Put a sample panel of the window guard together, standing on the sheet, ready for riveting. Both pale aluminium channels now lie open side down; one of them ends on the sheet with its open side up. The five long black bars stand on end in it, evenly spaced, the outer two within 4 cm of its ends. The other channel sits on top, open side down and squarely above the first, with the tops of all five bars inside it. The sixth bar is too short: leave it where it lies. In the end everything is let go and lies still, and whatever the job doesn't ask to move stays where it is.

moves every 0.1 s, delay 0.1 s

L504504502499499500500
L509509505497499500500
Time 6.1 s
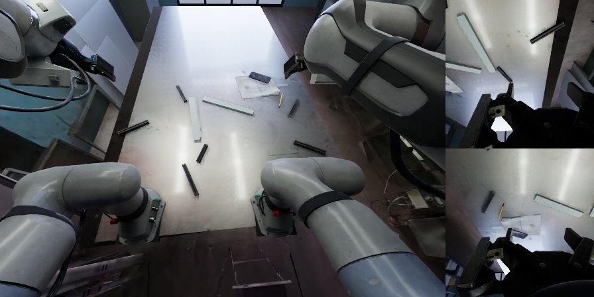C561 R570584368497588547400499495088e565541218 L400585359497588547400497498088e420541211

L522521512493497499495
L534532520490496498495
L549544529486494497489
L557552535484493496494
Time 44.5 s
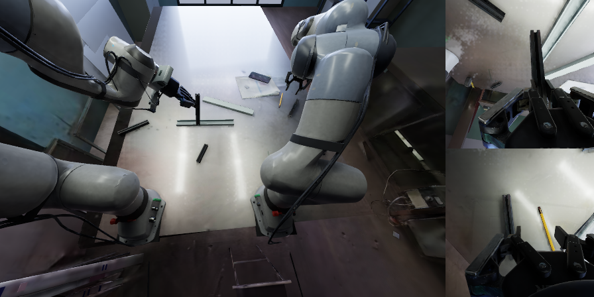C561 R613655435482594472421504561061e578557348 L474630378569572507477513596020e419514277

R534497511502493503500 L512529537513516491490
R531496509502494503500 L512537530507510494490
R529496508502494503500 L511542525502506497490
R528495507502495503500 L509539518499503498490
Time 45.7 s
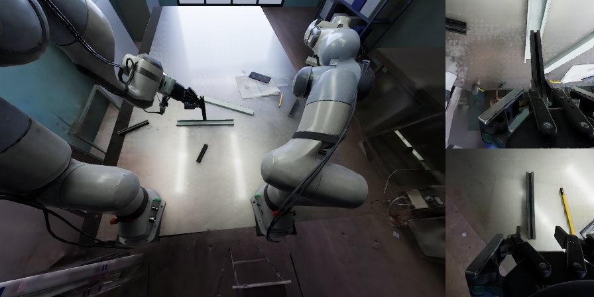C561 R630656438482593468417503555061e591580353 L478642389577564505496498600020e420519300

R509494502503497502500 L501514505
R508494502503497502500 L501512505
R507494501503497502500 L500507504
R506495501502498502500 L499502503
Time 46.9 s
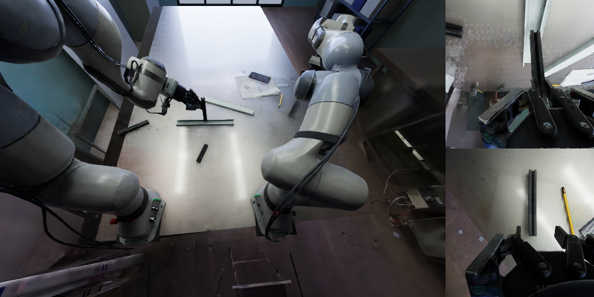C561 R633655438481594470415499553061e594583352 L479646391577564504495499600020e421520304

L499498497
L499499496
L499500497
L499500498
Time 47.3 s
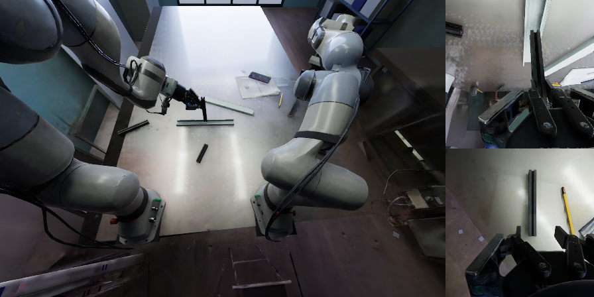C561 R632655438481594470415500553061e594583352 L479645391577564504495499600020e421520303

hold
hold
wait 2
R500504498 L500504501
R499509496 L499507502
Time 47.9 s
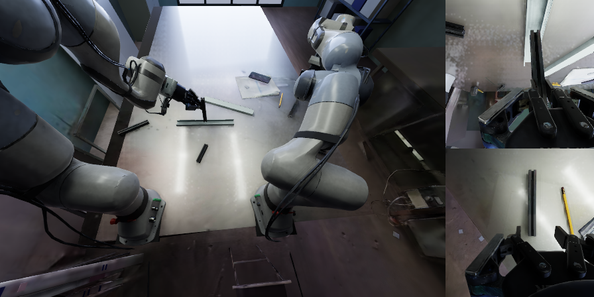C561 R632655439481594470415500552061e593583352 L478645390577564504495499600020e421520303

R495523491 L499511504
R492534486 L499515506
R489543481 L500516505
R487547477 L501518503
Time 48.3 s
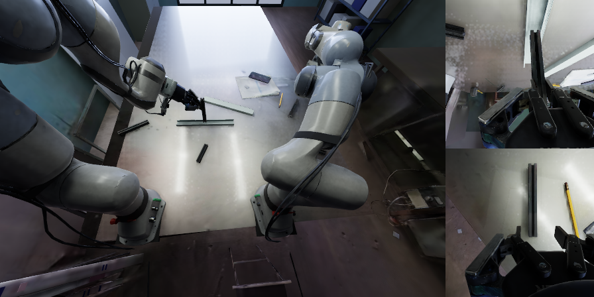C561 R632662438482594471416500554061e592579352 L478646390576565505495499600020e421520303

R489540478 L501515502
R491532480 L502512500499501499490
R495518485 L502509501
R497509490 L502507502
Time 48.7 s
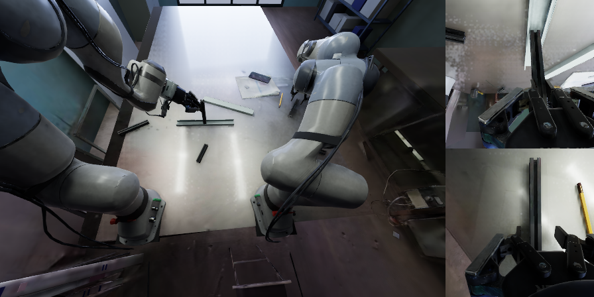C561 R628676433482594470415501553061e589574352 L478649390576565504495499600020e421521305

R499501494 L502506502
R501498497 L502506502
R501498498 L502506502
R501498499 L502506502
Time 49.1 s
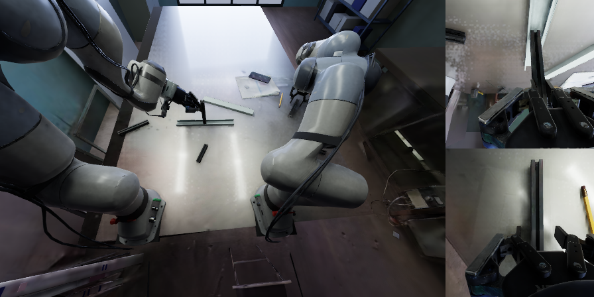C561 R628677432481593470416501553061e588573352 L478649389576565504495499600020e421521305

R501499499 L502504503
L502502504
L502500504
L502498503
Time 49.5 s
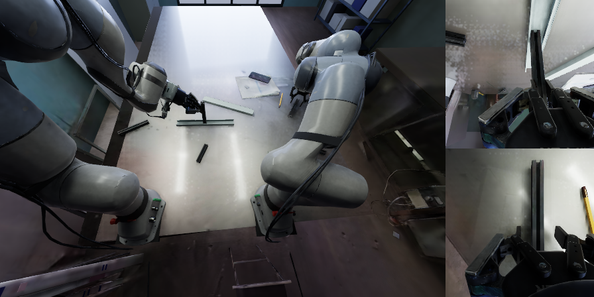C561 R628677431482594470415501553061e588572351 L478651390576564504495500600020e421522307

L501498501
hold
hold
hold
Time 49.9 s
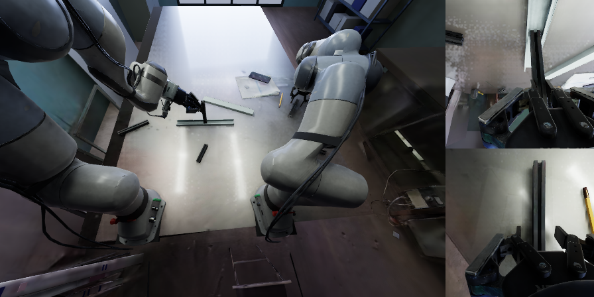C561 R628677431482594470415501552061e588571351 L478650390577564503496500600020e421522307

hold
hold
R499501501501500501460 L499499499500500500540
R499501501501500501460 L499499499500500500540
R499500501501501501460 L499499499500500500540
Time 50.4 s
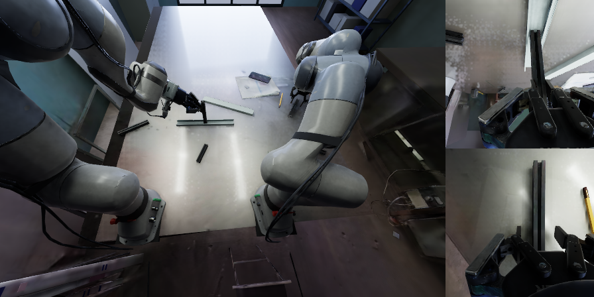C561 R628677431482594470415501552052e588571351 L478650390577564503496500600026e421522307

R499500500500501501460 L499499499500500500539
R500499500500500501473 L495496499501500500527
R500499500500500500480 L491492499501500500514
R500494500500500500481 L480483499501501501500
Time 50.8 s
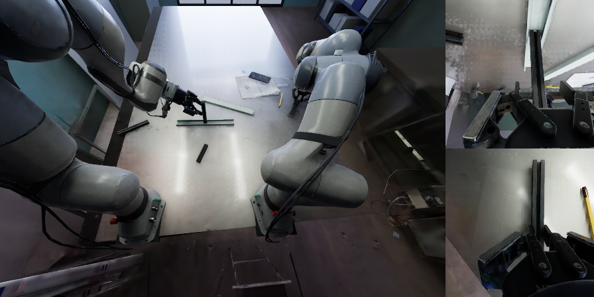C561 R628677431481594470415500553020e588571351 L478650390577564504495500600070e421522307

R500488500500500500481 L469475499501502502500
R497472499501499501490 L459473500504506508500
R494458497501498502490 L453475502506509513500
R480448491505493505490 L456483507509513520500
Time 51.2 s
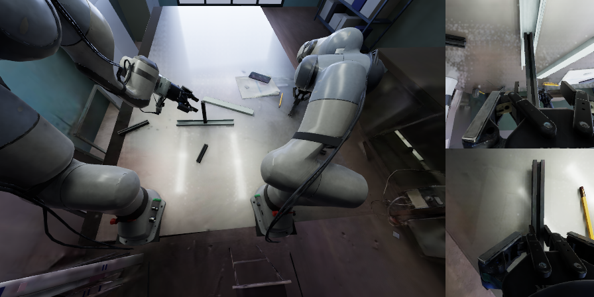C561 R628674432482594472415499552020e587569350 L470645392576565504498496600071e419520304

R467443486509489507490 L461490512511516525500
R448448478515484510490 L465497518512517528495
R434454473520480512490 L466502522514518530495
R425459467522476514490 L468504524515518531495
